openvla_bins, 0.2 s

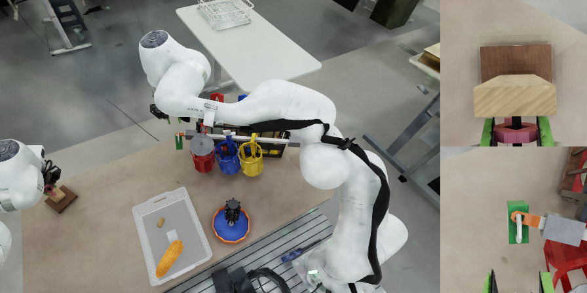R -166 -97 876, -3 45 89, 98 -16 12, 30. L -627 156 892, -28 43 86, 53 -67 51, 32. Camera 943, 0 -60 -80

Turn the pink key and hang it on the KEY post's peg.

128 128 128 128 128 128 93 127 128 129 128 128 128 0
